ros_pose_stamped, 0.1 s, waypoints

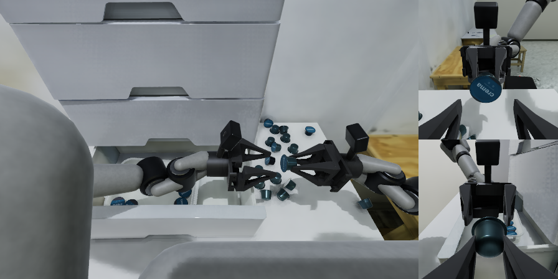R 343 -130 224, 0 100 7, 100 0 0, 26. L 342 -70 225, -1 -100 -1, -100 1 0, 53. Base. Camera 64 61 589, 70 0 -72, 0 -100 0
right_pose: {position: {x: 0.3427, y: -0.1296, z: 0.2238}, orientation: {x: -0.482, y: -0.483, z: -0.517, w: 0.516}}
right_gripper: {position: 0.0260}
left_pose: {position: {x: 0.3420, y: -0.0703, z: 0.2248}, orientation: {x: 0.501, y: -0.503, z: 0.496, w: 0.500}}
left_gripper: {position: 0.0533}
base: {forward: 0.0000, left: 0.0000, turn_left: 0.000}

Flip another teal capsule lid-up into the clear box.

right_pose: {position: {x: 0.3430, y: -0.1298, z: 0.2236}, orientation: {x: -0.488, y: -0.486, z: -0.516, w: 0.510}}
right_gripper: {position: 0.0230}
left_pose: {position: {x: 0.3432, y: -0.0761, z: 0.2246}, orientation: {x: 0.500, y: -0.503, z: 0.496, w: 0.501}}
left_gripper: {position: 0.0542}
base: {forward: -0.0001, left: 0.0000, turn_left: 0.001}
